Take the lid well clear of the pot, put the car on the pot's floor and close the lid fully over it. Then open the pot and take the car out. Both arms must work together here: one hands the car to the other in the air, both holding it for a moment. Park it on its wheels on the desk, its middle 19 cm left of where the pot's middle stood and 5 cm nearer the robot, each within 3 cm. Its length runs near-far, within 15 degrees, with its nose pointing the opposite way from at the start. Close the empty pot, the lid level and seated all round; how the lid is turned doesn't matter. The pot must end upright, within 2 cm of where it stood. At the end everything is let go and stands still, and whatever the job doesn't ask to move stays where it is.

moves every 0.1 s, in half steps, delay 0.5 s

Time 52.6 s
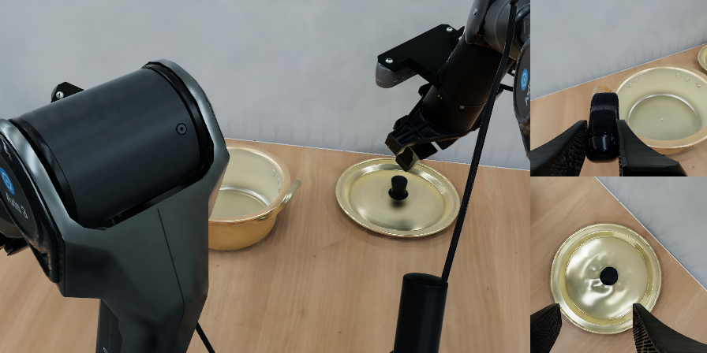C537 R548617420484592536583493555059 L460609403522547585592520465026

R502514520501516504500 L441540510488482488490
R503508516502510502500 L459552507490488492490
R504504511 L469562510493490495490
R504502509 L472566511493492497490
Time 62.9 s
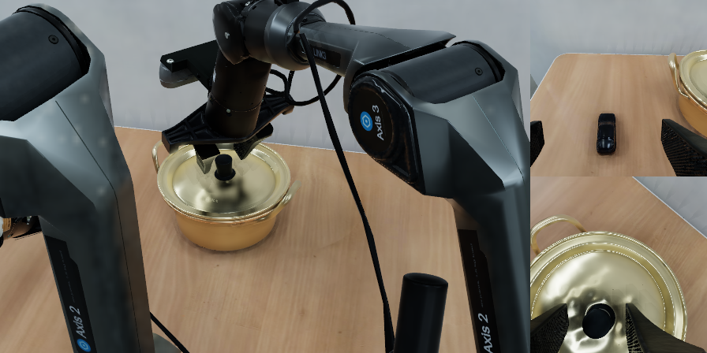C537 R486619420480592532585500553053 L436617401514548586599498485099

R508440486
R517410471503500504515
R525388459507500505515
R528390452507500507518
R528408450505498505512
R518448464502498502506
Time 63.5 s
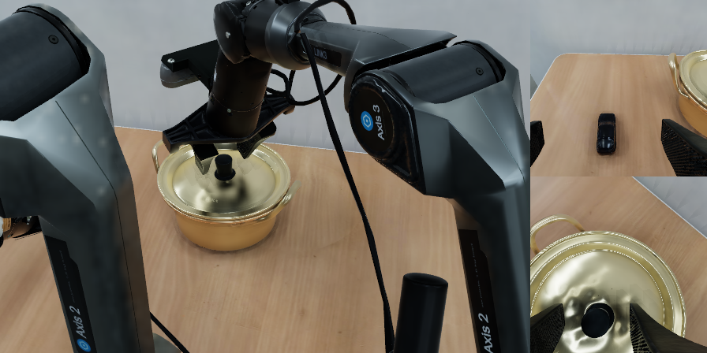C537 R487618420480593532585500553054 L436617401514548586599498485099

R510478478
R504496489
R501502492
R501500492
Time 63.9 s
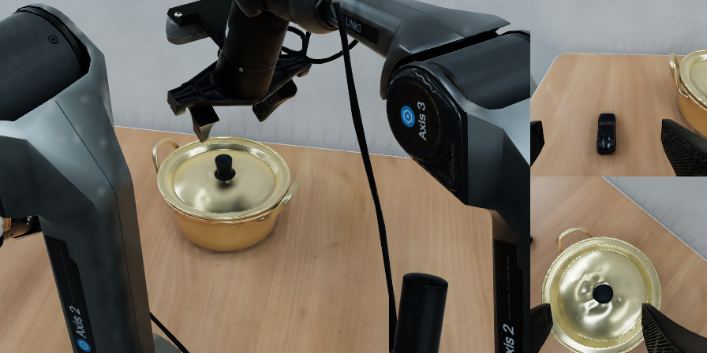C537 R491599414477590537585500552078 L436617401514548586599498485099

R501500492
R499500494
R499498496
R500496498
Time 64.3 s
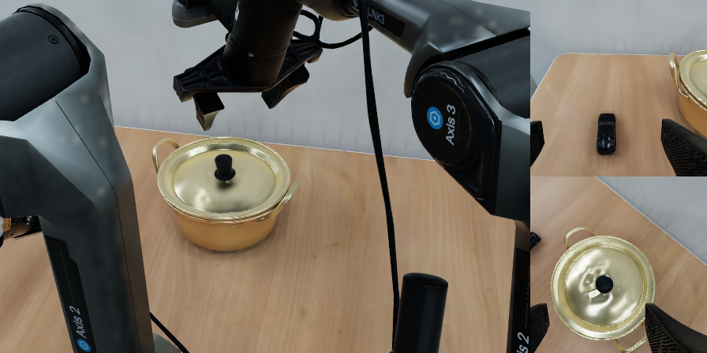C537 R492596412477590538585500552079 L436617401514548586599498485099

R498496498
R498496498
hold
hold
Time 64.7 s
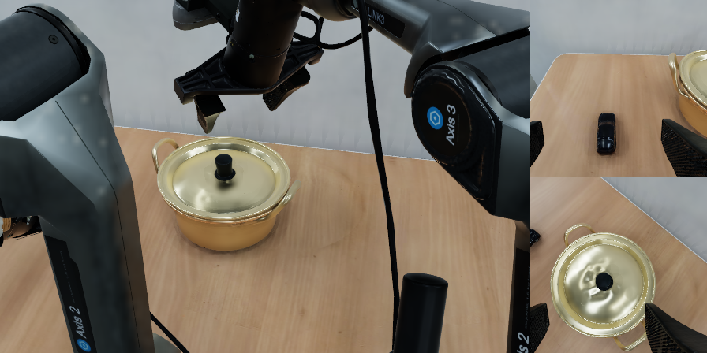C537 R492597412477590537585500553079 L436617401514548586599498485099

hold
hold
hold
hold
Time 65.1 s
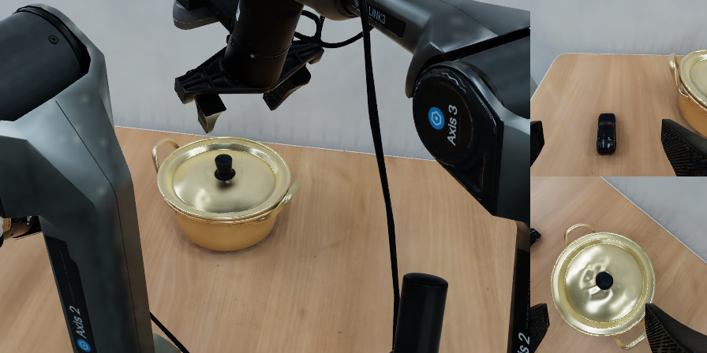C537 R492596411477590537585500553079 L436617401514548586599498485099

hold
hold
hold
hold
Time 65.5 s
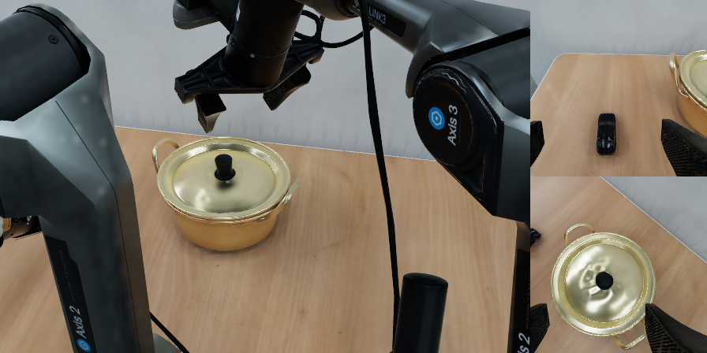C537 R492596411477590537585500553079 L436617401514548586599498485099

hold
hold
hold
hold
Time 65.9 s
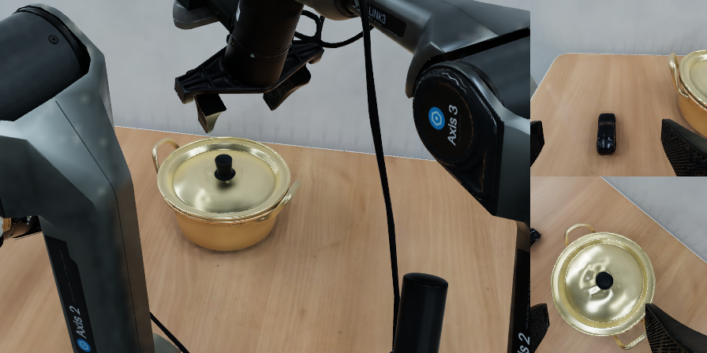C537 R492596411477590537585500553079 L436617401514548586599498485099

done
